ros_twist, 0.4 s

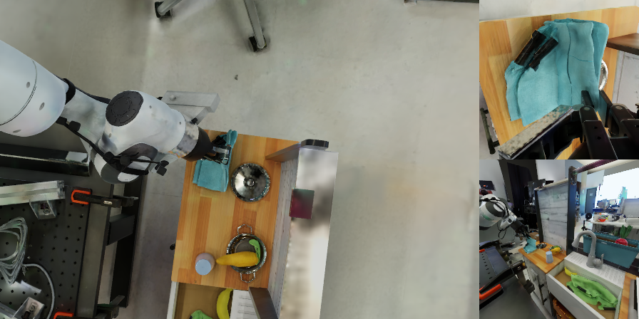R 559 279 107, 49 -13 -86, 87 2 50, 9. Camera 600 229 1175, 0 5 -100, 99 16 1

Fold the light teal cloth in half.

twist: {linear: {x: -0.006, y: -0.002, z: 0.001}, angular: {x: 0.00, y: 0.00, z: 0.00}}
gripper: {position: 0.000}
